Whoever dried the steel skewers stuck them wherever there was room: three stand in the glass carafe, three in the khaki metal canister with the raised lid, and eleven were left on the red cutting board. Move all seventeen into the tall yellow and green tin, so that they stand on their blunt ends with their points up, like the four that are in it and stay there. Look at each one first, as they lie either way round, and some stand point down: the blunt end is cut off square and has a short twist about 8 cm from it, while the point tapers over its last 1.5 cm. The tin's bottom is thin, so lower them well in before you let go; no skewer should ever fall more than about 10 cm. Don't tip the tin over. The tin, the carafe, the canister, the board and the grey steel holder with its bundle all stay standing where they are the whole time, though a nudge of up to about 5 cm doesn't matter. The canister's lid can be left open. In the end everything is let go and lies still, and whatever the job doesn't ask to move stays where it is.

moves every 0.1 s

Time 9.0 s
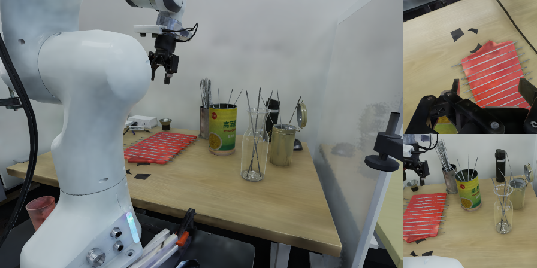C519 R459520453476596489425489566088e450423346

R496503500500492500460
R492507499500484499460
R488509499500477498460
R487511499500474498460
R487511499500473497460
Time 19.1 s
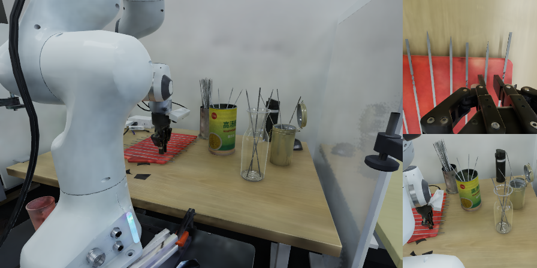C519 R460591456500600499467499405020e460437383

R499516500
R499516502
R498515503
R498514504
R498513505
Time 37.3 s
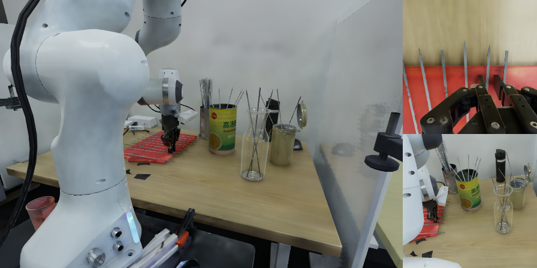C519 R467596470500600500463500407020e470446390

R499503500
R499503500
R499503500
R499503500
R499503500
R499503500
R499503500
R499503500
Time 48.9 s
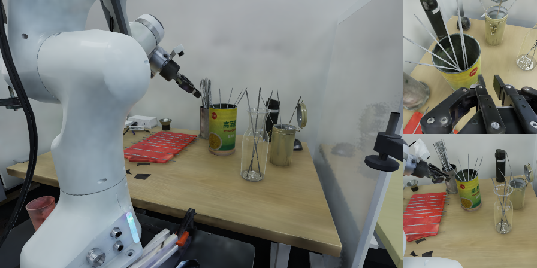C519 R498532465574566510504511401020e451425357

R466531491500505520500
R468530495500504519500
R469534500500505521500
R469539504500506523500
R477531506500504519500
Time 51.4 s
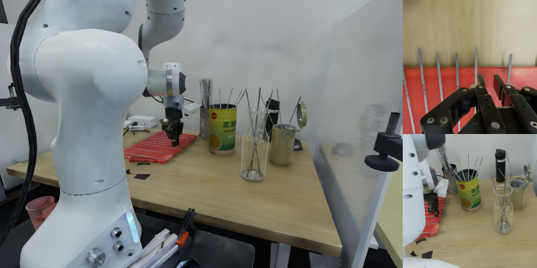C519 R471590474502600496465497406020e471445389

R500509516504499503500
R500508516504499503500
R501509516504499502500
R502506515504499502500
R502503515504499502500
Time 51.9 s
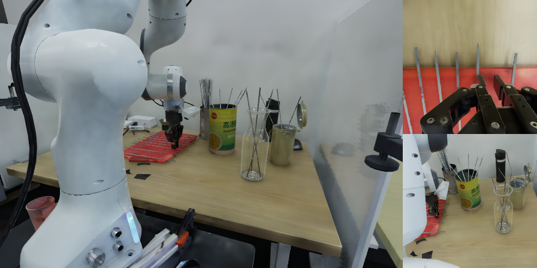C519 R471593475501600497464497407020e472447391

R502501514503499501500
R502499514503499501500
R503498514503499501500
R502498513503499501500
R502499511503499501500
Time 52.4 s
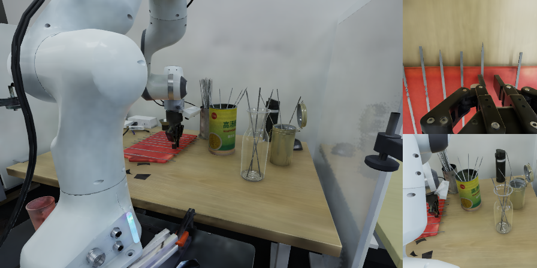C519 R471593477501600498465499407020e473448392

R501500507
R501501504
hold
hold
hold
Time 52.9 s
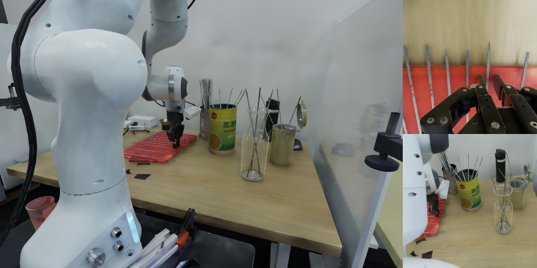C519 R472593479500600500465500406020e473449392

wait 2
R499499499
R498499499
R498499499
R498499499
R498499499
R498502499
R498505498
R499506498
R499507498
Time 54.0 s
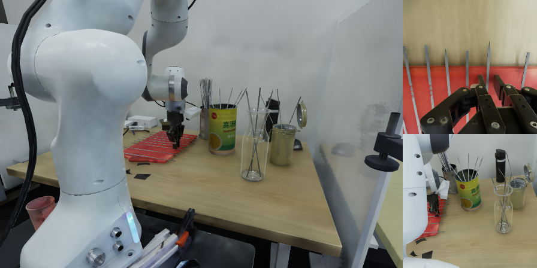C519 R471594479500600500465500406020e473449393

R499508498
R500508499
R500508499
R501506499
R502504500
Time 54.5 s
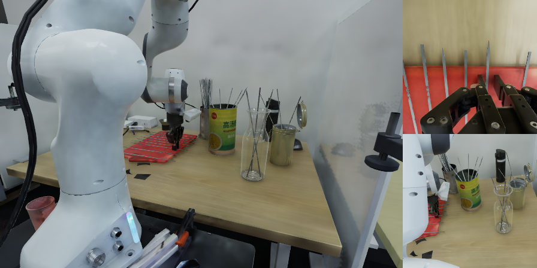C519 R471596478499600500465499406020e474450393

R502504500
R502504500
R502504500
R502504500
R502503500
R502503500
R502503500
R502503499
R501503499
R501503499
R501503499
R501503499
R501503499
R501503499
R501503499500500499480
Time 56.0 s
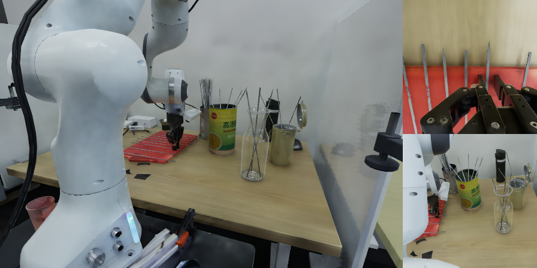C519 R471596479499600500466500406019e474450393

R501503499500500499480
R501503499499501500483
R500503499499501500492
R500503499
R500503499
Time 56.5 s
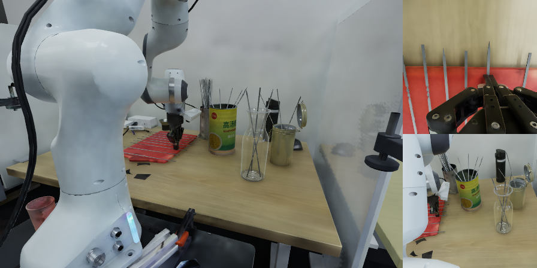C519 R471596479500600500466500406003e473450393

R500503499
R500503499
R500503499
R500502499
R500503499
R500495499
R500488499
R500471499
R500455499
R500456498
R498462496
R497473494
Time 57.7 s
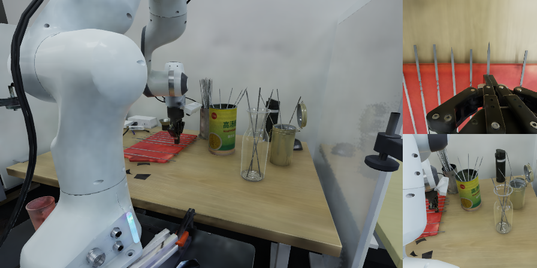C519 R472589480501600501465501406003e472447391

R496482492
R495485491
R496487492
R498489494
R499493495
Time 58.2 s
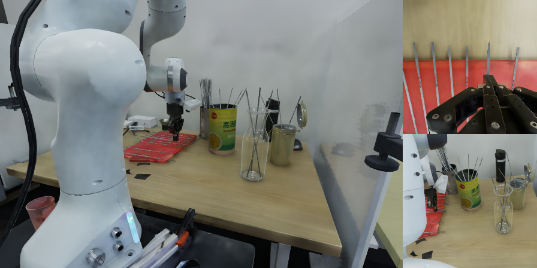C519 R471585479500600499465499406003e472445388

R500497497
hold
R500502501
R500502502
R500502502
R500502502
R500502502
R500502502
R500502502
R500502502
R500502502
R506479502501497494497
R513455502502494488497
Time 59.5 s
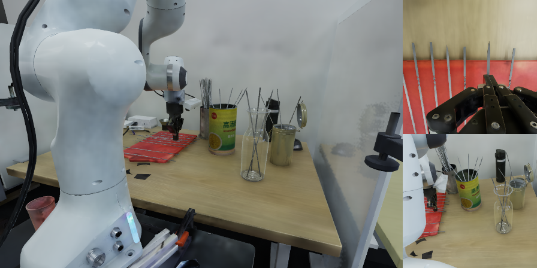C519 R472583478501600500466500406003e471443386

R519433501502491482497
R522417498501490478498
R523411495501490477497
R524410492502490476497
R525413491502491476498
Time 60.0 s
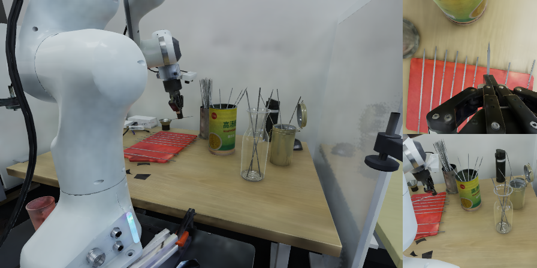C519 R478556480523597504481508402003e462433375

R526416490502491476497
R526418489502491477497
R525418490501490477497
R526418491501490477497
R527417492502490477497
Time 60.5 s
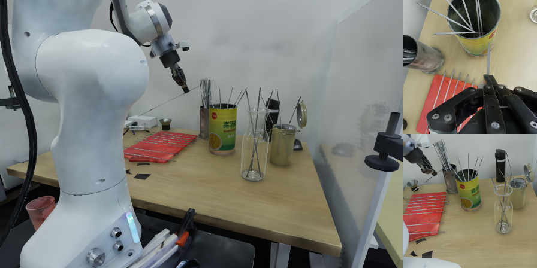C519 R487526479547588510496513401003e454426361

R529417495502489476498
R531418496502489475497
R533420498502488474497
R535422500502488474498
R538427502502488474497
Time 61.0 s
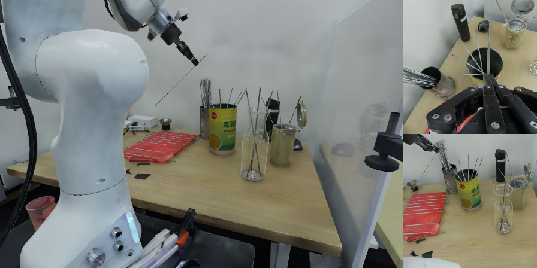C519 R498498480569570521516514402003e448424350

R540432503502488474497
R546436507502489476498
R551439510502489478497
R552449513503490481497
R550457514503491484498
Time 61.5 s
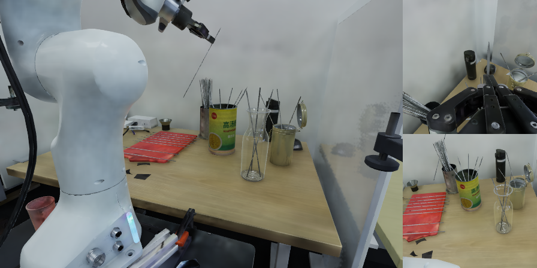C519 R515477482582548532532508405003e448423345

R546464516503492485498
R533473515502493489498
R533479518502493489498
R536484521502493489498
R543485524503492487498
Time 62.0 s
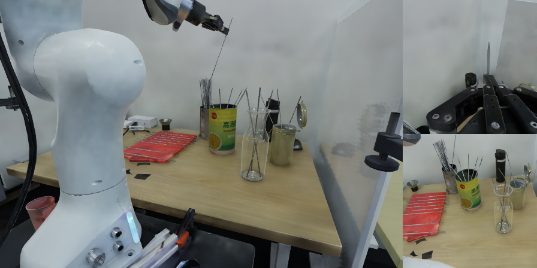C519 R529469484586535538540502409003e450423346

R536489521503494491498
R528507519503495493498
R520522517504496494498
R515532515504496495498
R508540511504497497498
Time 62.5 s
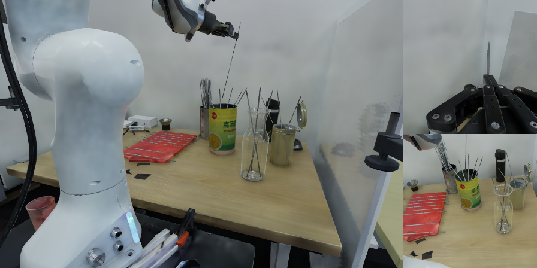C519 R539475488587526543545498411003e454424352

R501544505503497499498
R496545501503498500498
R495532500503499500498
R493531499504499499498
R491532499504500499498
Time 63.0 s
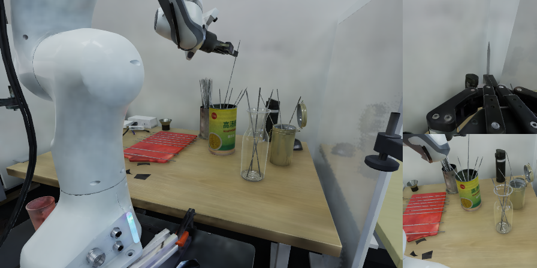C519 R538492488585527544546498411003e457425356

R489538499504500498498
R491530500503500498498
R491532501503500498498
R491533500504500498497
R491536500504500498498
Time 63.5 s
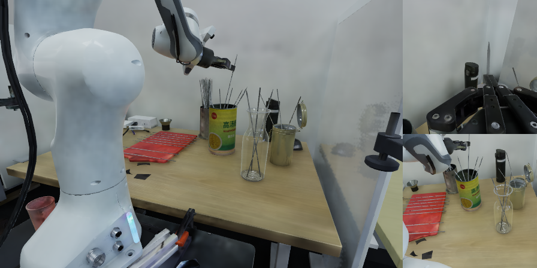C519 R535507486586527544546498411003e459427360

R491530501504500498498
R492526502504500498498
R493521503504499498498
R493518503504499498498
R494515503504499498498
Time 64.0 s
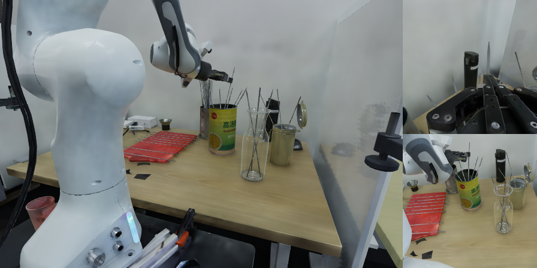C519 R534518485586527544546497411003e461428364

R494511504504499498498
R495508504504499498498
R495506504504499498498
R495505504504499498498
R495505504504499498498
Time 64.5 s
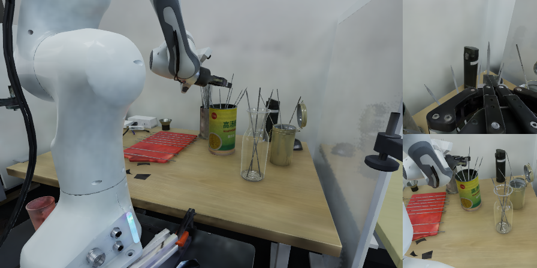C519 R533524484586527543546497411003e462429367

R495505504504499498498
R495502505504499498498
R496499505505499498498
R496497506505499498498
R497495505504499498498
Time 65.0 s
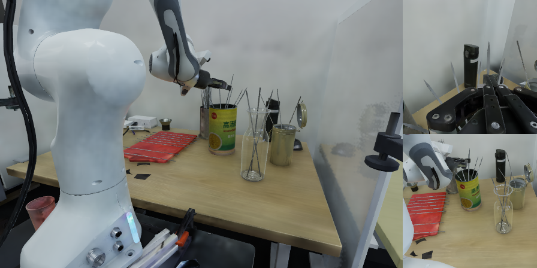C519 R532526484586527543546498411003e463430368

R497495505504499498498
R497495505504499498498
R497496504503499499498
R498498503
hold
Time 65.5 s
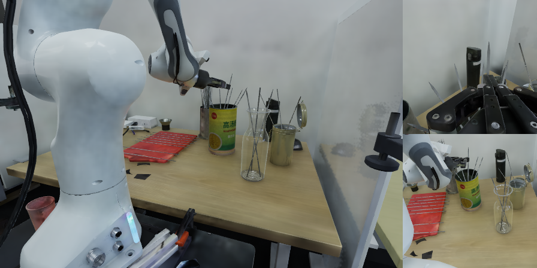C519 R531524485586525545546500411003e463430368

hold
hold
hold
R500500499500500500518
R500500499500500500518
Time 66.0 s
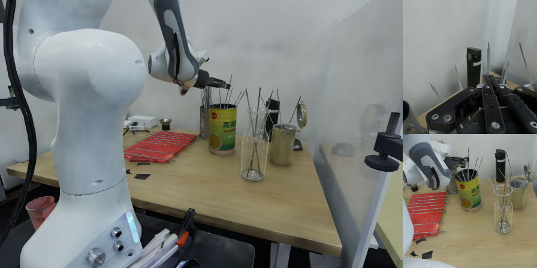C519 R531524485586524545547500411009e462430368

R490496494500501501515
R481493489500501501507
R470490483499505508500
R462486477499509515500
R455486477498511520500
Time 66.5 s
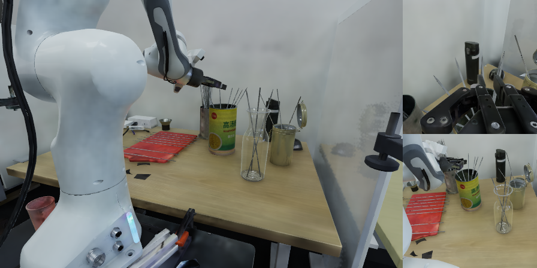C519 R524524483586532540541504409020e460428366

R451488480497510522500
R453501489497509523500
R456514498497508523500
R468517503497506518500
R471524510498506517500
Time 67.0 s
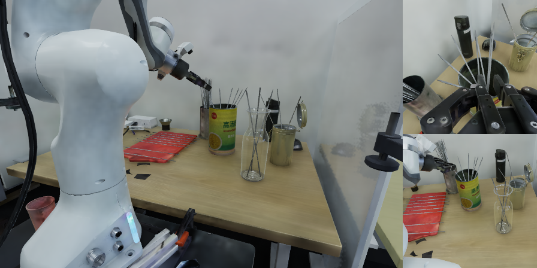C519 R509526478580553528526511404020e455426361

R472529516498506518500
R473530519498505517500
R472533522498505518500
R471536523498506518500
R471536524498506518500
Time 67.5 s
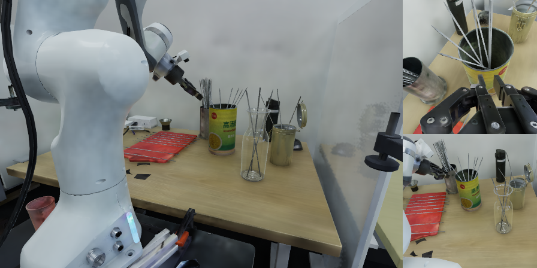C519 R500537481572567520514514402020e457429368

R470537524498507521500
R470538524498508523500
R471539524498509525500
R472539525498509526500
R472540525499509527500
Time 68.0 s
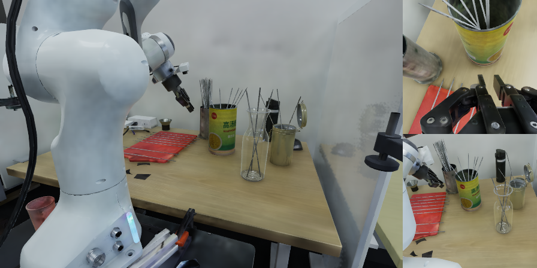C519 R489552485554584509496513401020e461434377

R473540526500510527500
R474541526500510527500
R474542526500510527500
R481529523501506521500
R481530524501506520500
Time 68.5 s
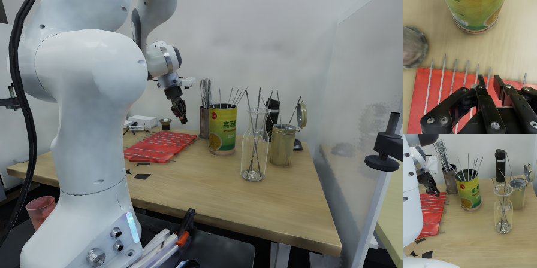C519 R481567488531595501479507402020e468442386

R480531524502507521500
R482524522502505518500
R483529522502506520500
R484530522502506520500
R485527521503506519500
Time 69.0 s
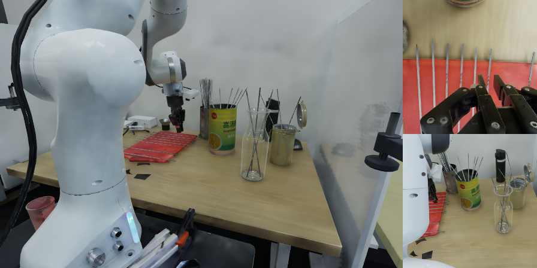C519 R475579490512599497468501405020e474449392

R489526521503504514500
R492523519504502510500
R494519518504500508500
R495515517504500506500
R497511517504500505500
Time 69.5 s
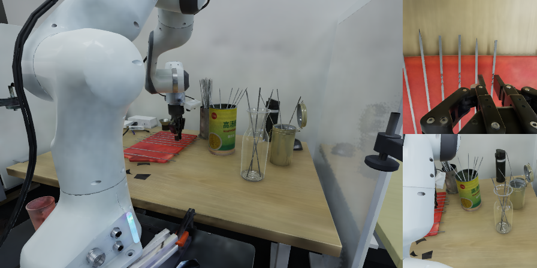C519 R472589491504600496465498406020e478455396

R499508516504500504500
R500506516504500504500
R500506516504499503500
R501506515504499503500
R501506515504499503500
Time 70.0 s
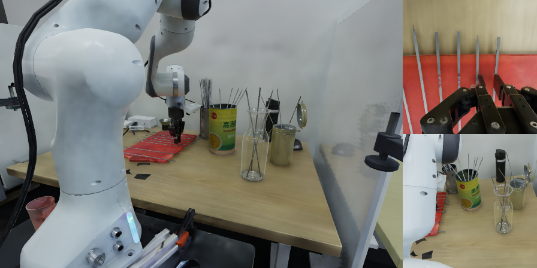C519 R471593492502600496465497406020e479458398

R502503515504499502500
R503500515504499502500
R504498515504499502500
R504497515504499501500
R504497514504499501500
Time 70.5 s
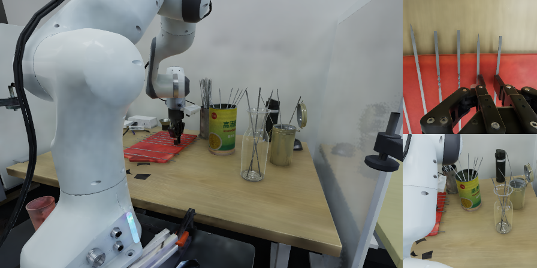C519 R471594492501600496465497406020e479459399

R503497514504499501500
R503498511503499501500
R501499508
R500500504
R498500502
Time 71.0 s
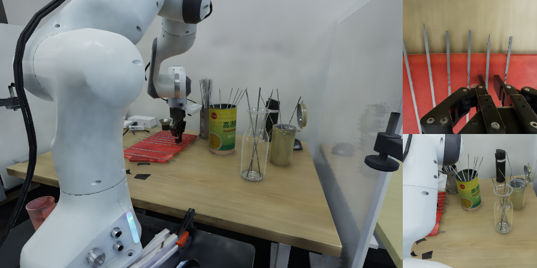C519 R472593496500600499466500406020e480460399

R498500500
hold
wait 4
R500502499
R500505499
R500505499
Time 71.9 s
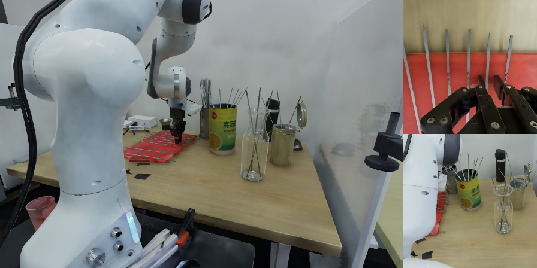C519 R472594496500600499465499406020e479460399

R500507499
R499508500
R499508500
R499507500
R500505501
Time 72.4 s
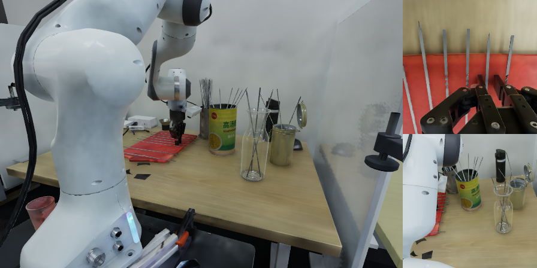C519 R472596495500600499465499406020e479461400

R500503501
R500504501
R500504501
R500504501
R500504501
R500504501
R500504501
R500503501
R500503501
R500503500
R500503500
R500503500
R500503500501500500480
R500503500501500500480
R500495499500500500483
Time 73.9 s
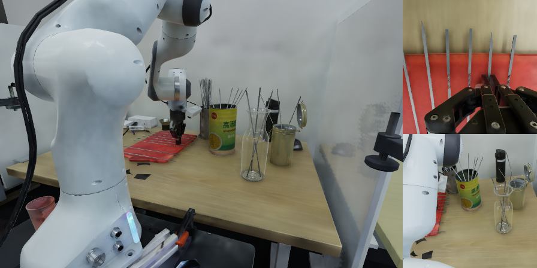C519 R472596496500600500466500406006e479461400

R499488497499500500492
R500471497
R500455497
R500457495
R500462492
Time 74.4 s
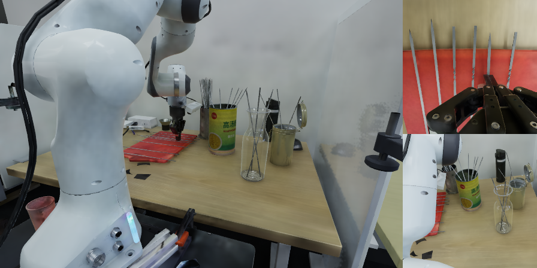C519 R472591498500600501466501406003e479459399

R500472490
R500480488
R499484487
R499485487
R500485489
